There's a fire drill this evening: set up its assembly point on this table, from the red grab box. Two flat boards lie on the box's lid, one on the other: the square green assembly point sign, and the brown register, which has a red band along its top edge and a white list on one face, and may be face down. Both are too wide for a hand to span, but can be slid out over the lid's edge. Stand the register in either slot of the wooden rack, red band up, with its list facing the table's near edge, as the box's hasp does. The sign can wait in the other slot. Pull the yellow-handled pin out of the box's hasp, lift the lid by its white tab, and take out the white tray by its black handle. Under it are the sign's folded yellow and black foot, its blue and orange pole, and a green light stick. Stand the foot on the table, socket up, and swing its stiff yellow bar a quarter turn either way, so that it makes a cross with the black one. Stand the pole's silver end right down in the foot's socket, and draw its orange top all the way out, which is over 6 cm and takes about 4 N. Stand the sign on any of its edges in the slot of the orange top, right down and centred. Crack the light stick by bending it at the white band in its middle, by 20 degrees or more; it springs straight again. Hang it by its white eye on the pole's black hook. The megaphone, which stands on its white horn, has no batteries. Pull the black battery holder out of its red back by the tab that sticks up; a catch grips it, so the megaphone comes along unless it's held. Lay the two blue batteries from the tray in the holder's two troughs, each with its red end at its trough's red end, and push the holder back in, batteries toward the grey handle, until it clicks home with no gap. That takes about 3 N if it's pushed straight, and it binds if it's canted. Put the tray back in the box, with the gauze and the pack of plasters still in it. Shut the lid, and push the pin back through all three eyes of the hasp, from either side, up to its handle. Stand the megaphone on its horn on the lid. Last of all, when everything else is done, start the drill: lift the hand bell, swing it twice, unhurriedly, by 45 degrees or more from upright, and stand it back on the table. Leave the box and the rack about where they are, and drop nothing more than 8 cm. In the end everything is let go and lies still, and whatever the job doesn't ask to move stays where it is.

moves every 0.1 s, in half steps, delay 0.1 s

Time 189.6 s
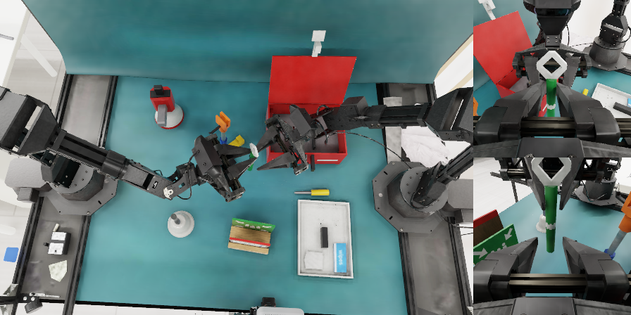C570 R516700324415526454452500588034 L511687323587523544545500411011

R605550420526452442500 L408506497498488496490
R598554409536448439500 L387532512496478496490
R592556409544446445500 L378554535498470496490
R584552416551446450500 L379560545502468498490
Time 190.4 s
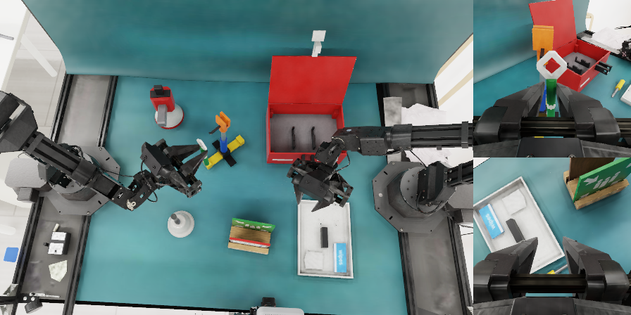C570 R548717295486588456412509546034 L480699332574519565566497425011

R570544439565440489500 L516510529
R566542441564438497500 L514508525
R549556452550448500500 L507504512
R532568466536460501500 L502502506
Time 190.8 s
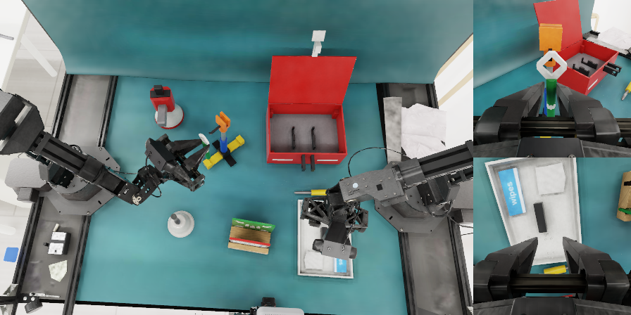C570 R559724284500599489401501513034 L482700336573518565567499426011

R515562489520480501500
R510550497510490499500
R510532503 L500502504
R510520501502502498500 L500502504
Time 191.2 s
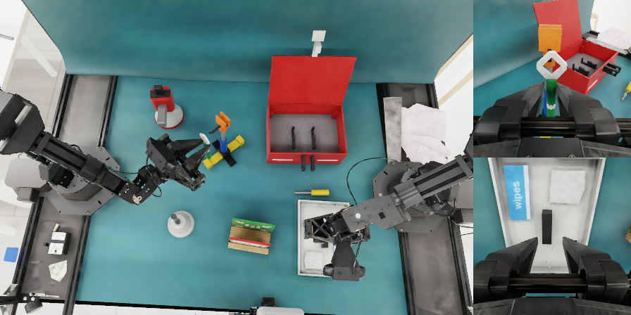C570 R560732282499600497400499505034 L482700336574518565566499425011

R510512501 L498504504
R510510501
R510510503
R510510503
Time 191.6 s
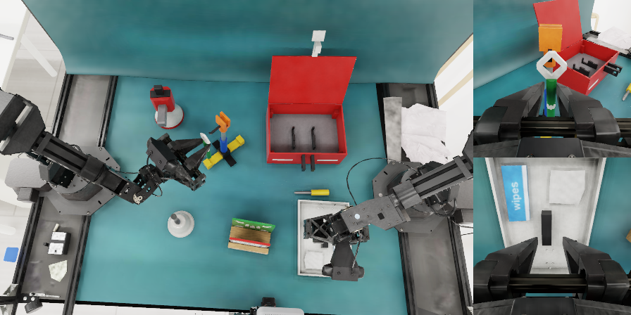C570 R560732282499600497400499506034 L483700336573518565567499425011

R506508502
R504506502
R502502500
hold
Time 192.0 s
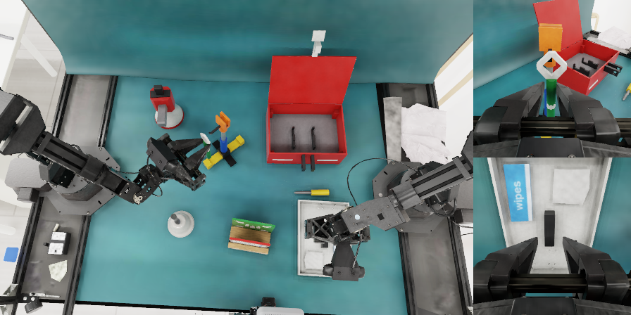C570 R561733282500600497400500506034 L483700336573518565567499425011

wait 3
L505500508
L511500513
L517500517
L519500517
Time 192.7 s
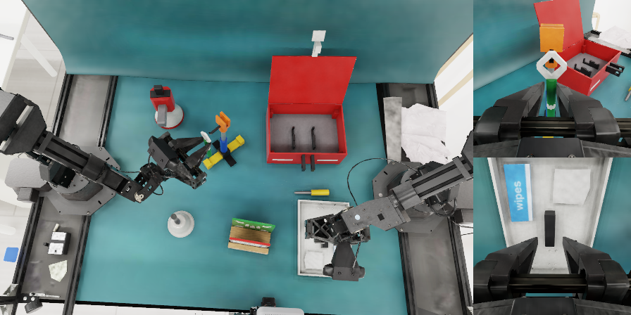C570 R561733282500600497400500506034 L483701339573519566567501426011

L523498514
L525498514
L523502510
L519506509
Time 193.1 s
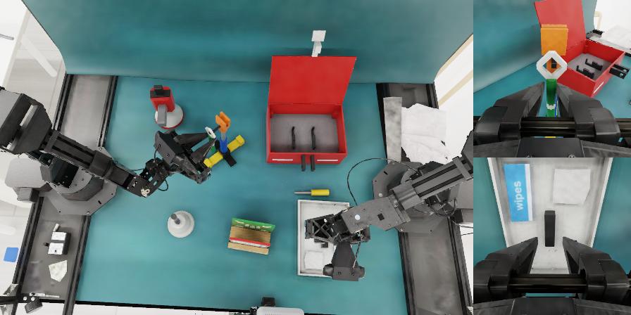C570 R561733282500600497400500506034 L486702342573519566567501426011

L514506505
L512502501
L510498499
L508494497
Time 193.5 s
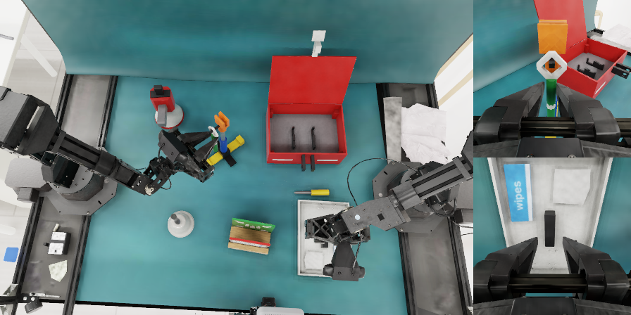C570 R561733282500600497400500506034 L487704343573519566567501426011

L508492497
L506494500
L506494498
L506494498
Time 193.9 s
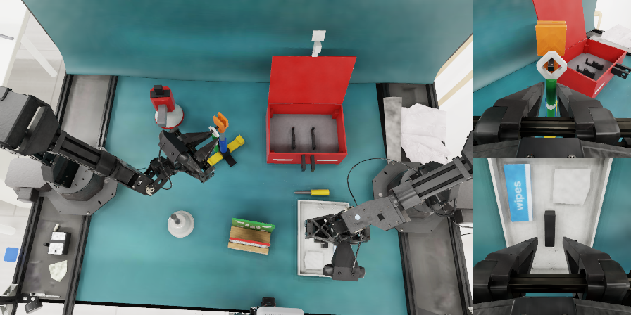C570 R561733282500600497400500506034 L488703342573519566567500425011

L504496498
hold
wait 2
R500524498
R502550496498500500500
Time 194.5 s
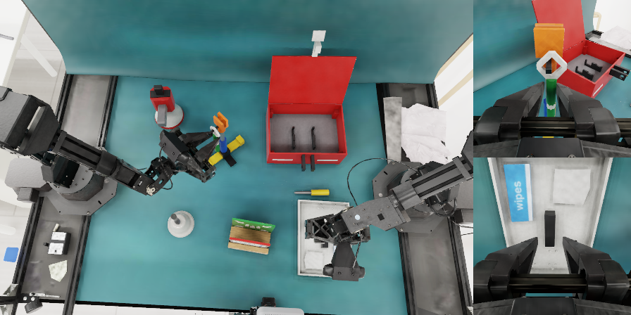C570 R561734282500600497400500506034 L488703342573518565567500425011

R502552498
R502540498
R500522500
R500510502
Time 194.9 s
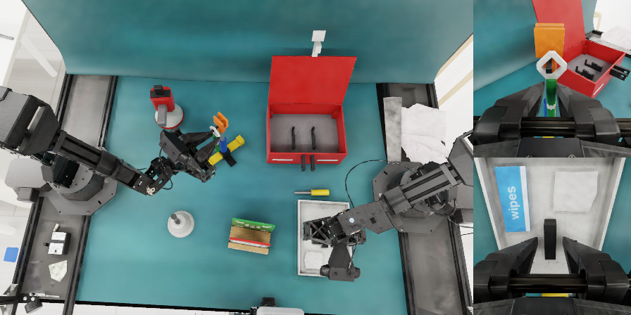C570 R561742282500600496400500507034 L488703342573519566567500426011

hold
hold
R502502502500498500466
R502502502500498500466
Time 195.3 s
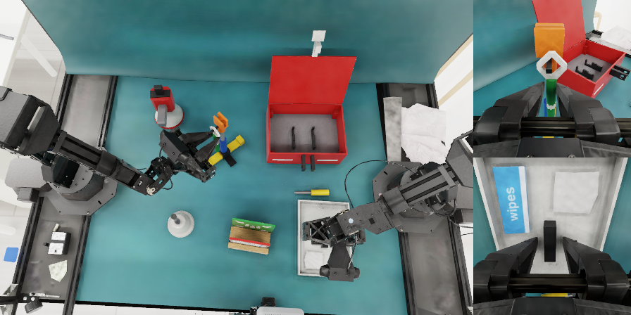C570 R561742282500600496400500506020 L488703342573519566567500426011

R502500502502498498481
R502500502500500498485
R500500500500500500485
R500500500500500500485
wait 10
L500500500500500500524
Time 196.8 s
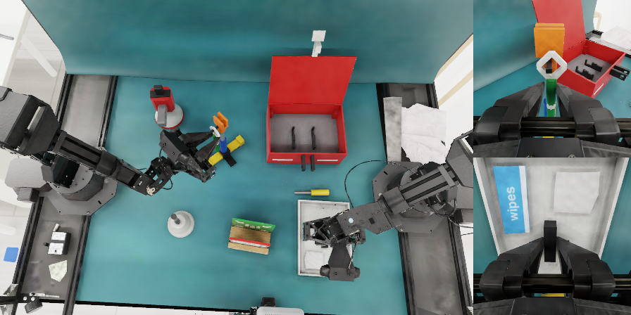C570 R561742282500600496400500506016 L488703342573519566567500426011

L500498500500500500524
R494464498500500502490 L473492484500500500518
R488428499498500504490 L447486466498498500500
R480392527496518506490 L415494484489476509509
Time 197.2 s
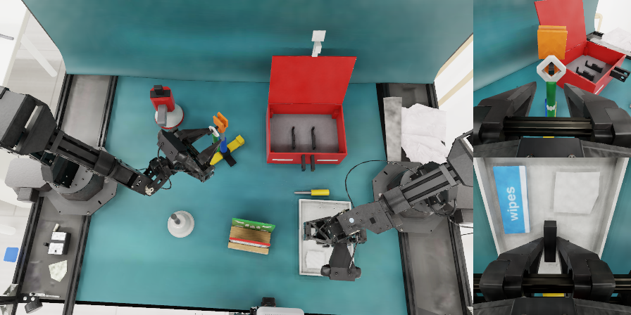C570 R562738282501600497400502505016 L485701340573518566567498426034

R478376556497534508490 L395506515479456518508
R476382592498554506490 L389518550469438522500
R476390608498564506490 L392526564462432523500
R477408624498570504490 L404526561457430519500
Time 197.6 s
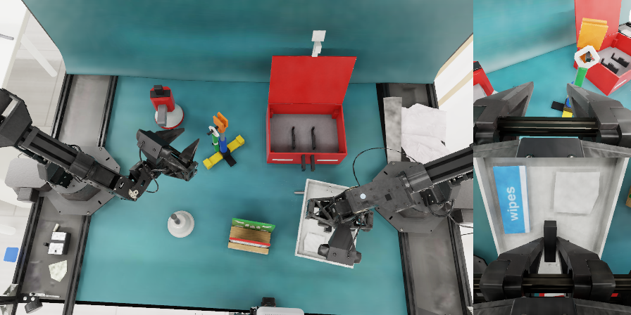C570 R560718297499600496407501536016 L465702346542540581589496455041

R475422632498574504490 L410522562453430517500
R474450640500580504490 L418522554453432513500
R474472642500582502490 L423518550451432510500
R474484644500582502490 L445534548462448507500
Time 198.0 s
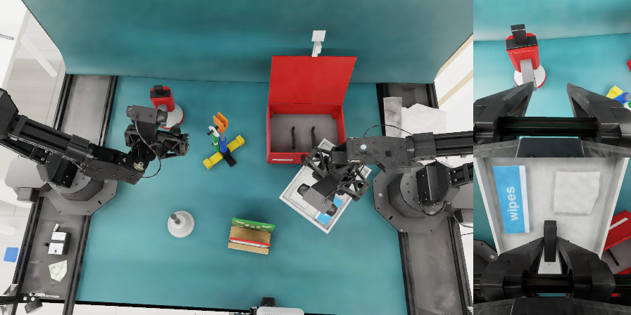C570 R557711318498600497430501571016 L453705354509563577600496491041

R474486646500582502490 L464548553474464506500
R472486648500582504490 L483544543488484505500
R472486648502580504490 L492532533496494504500
R473494634502572506490 L497522516
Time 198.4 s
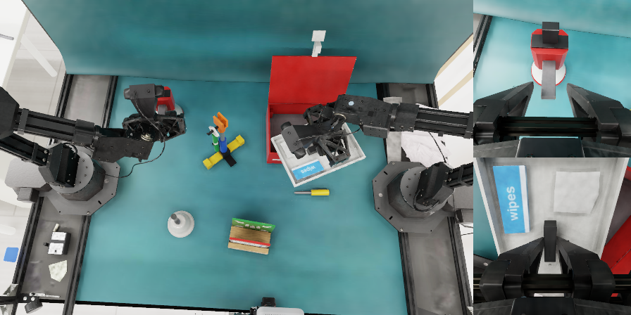C570 R554711343498600497473502596016 L449710361498571571600496507041

R474500620502562506490 L495516508
R483518573502538504490 L492512507
R490532535502518502490 L492512505
R491526513502506504490 L492512505
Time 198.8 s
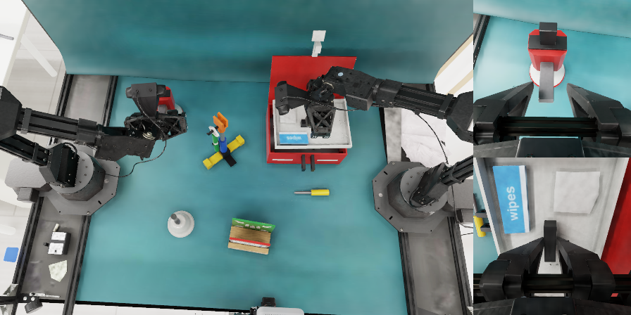C570 R552715357497600498500502600016 L449711361498571571600496507041

R494520506 L492510507
R496508502 L492508505
L494504502
R496496502
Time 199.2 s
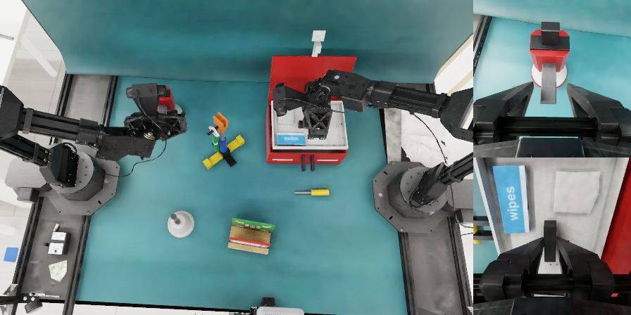C570 R551718357497600499500501600016 L448712362496571571600498507041

R496496502
R496496502
R498496502
R498496502
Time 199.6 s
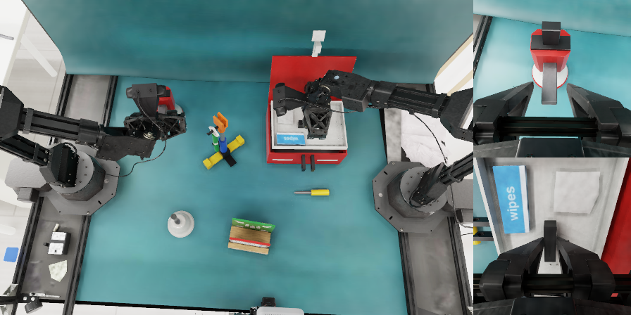C570 R551718357496600499501501600016 L448712362496571571600499507041

R498496500
R498496500
R498496500
R500496502
R498496500
hold
R500510500
R500528500
R502540498
R504548494
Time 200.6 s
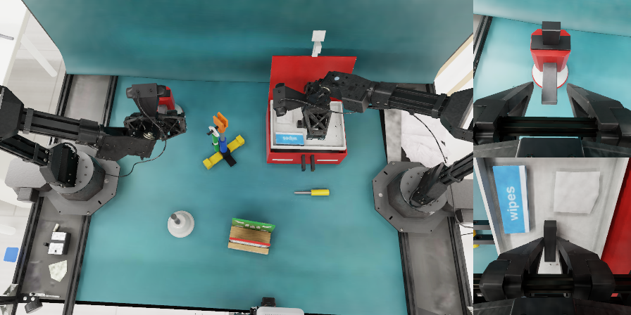C570 R551720358494600500502500600016 L448712362496571571600499507041

R504544494
R504536494496500496490
R504524496
R506516500
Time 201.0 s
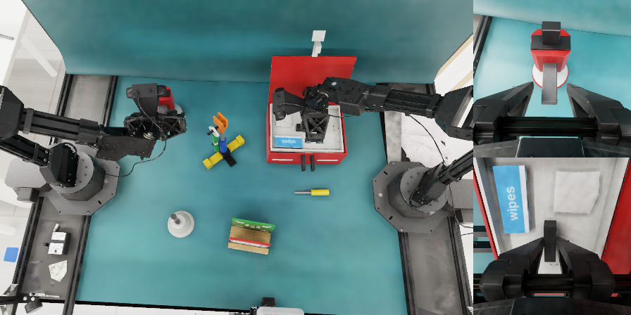C570 R551725357494600499502501600016 L448712362496571571600499507041

R506514498
R504512498
R504512498
R504512500
R504512500
R504508498
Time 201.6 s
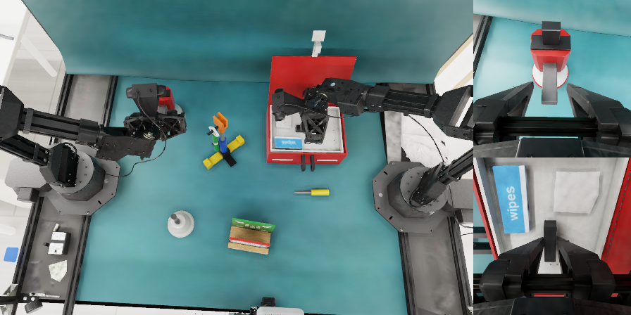C570 R551726357495600499502501600016 L448712362496571571600499507041

R504504500
R504504502
R502502500
hold
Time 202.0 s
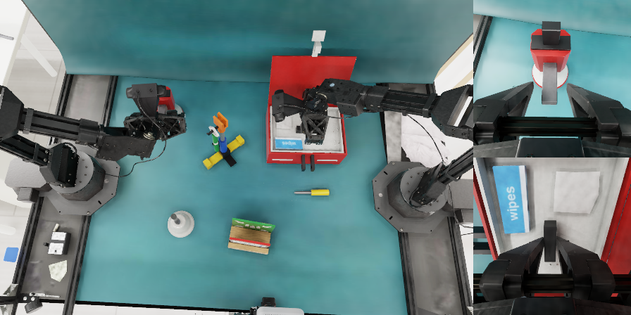C570 R551726357496600498502502600016 L448712362496571571600499507041

hold
hold
R502500500502500498514
R500500500502498500512
R496460502502500502509
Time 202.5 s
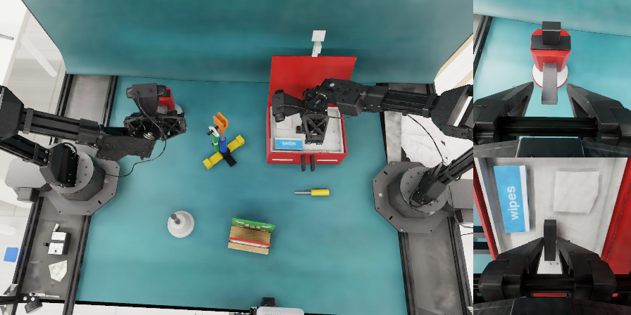C570 R551726357496600498501502600026 L448712362496571571600499507041

R494424502502500506500
R491376515511500515500
R492350525518500521500
R495342540524500522500
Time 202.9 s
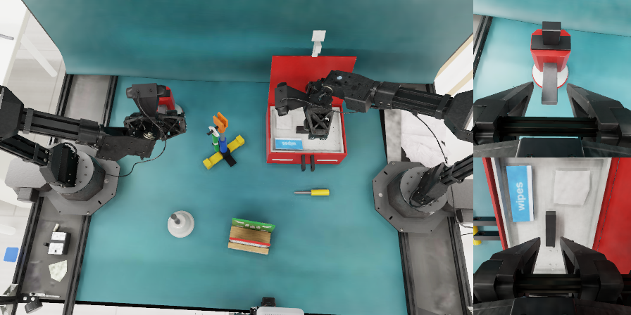C570 R551711358491600502501498600027 L448712362496571571600499507041

R500344550525498520500
R502348562525498514500
R503350568525500512500
R501360576525502506500
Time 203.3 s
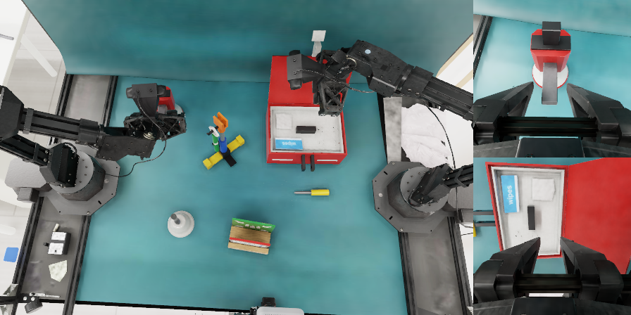C570 R551687368483597515500485599027 L448712362496571571600499507041

R502364580522502502500
R502372586522502498500
R502374590522504496500
R505394602517506489500
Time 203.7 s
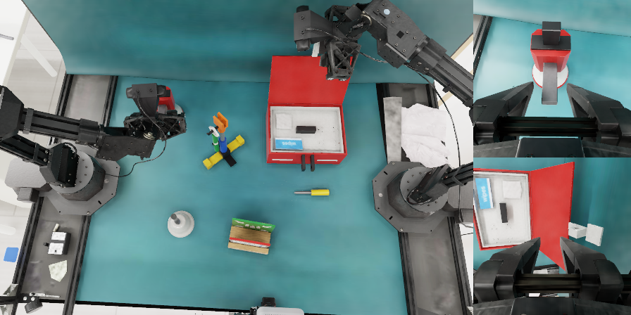C570 R551665382483595527501473596027 L448712362496571571600499507041

R506412610513508483500
R507480578505508484500
R505538540499504490500
R499548514
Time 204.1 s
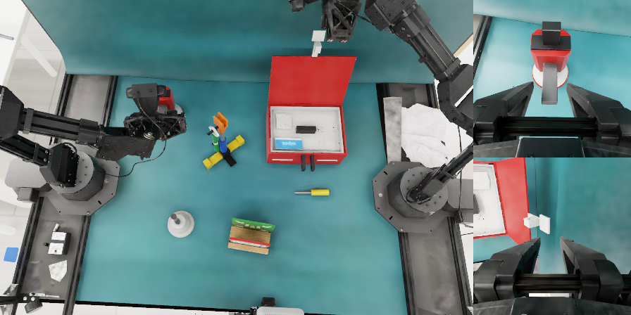C570 R552660396493595530501470595027 L448712362496571571600499507041

R498538506
R500518502
hold
R504492500
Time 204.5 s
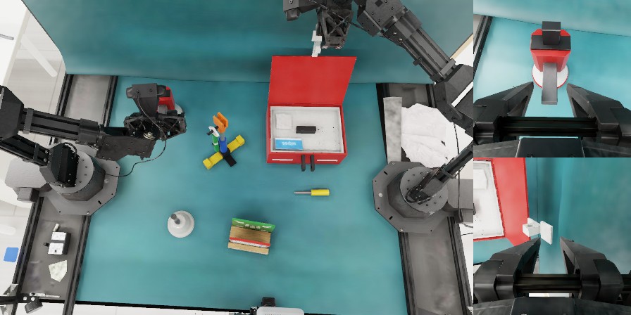C570 R552666396494596529500471596027 L448712362496571571600499507041

R504490500
R502490500
R504490500
R504490502
R502492500
